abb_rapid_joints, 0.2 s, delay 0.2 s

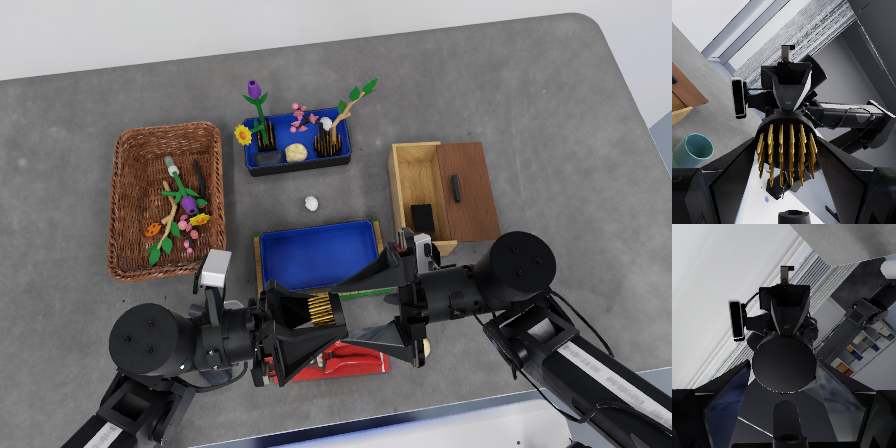R joints 24 80 40 38 -69 138, 236 -22 266, -5 100 -1, -77 -5 -64, 57. L joints -31 79 38 42 56 -50, 234 -8 262, 6 -100 0, -64 -3 77, 56. Camera 161 0 743, 36 -5 -93, -13 -99 0
T_ROB_R: MoveAbsJ [23.7,80.5,40.1,37.7,-69.4,137.8], vmax, fine, tool0;
T_ROB_R: g_MoveTo 57.4;
T_ROB_L: MoveAbsJ [-31.3,78.6,38.0,41.6,55.6,-49.9], vmax, fine, tool0;
T_ROB_L: g_MoveTo 55.9;

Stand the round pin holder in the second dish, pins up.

T_ROB_R: MoveAbsJ [23.7,80.4,40.1,37.6,-69.4,137.9], vmax, fine, tool0;
T_ROB_R: g_MoveTo 68.2;
T_ROB_L: MoveAbsJ [-31.3,78.7,38.0,41.7,55.7,-49.9], vmax, fine, tool0;
T_ROB_L: g_MoveTo 15.6;
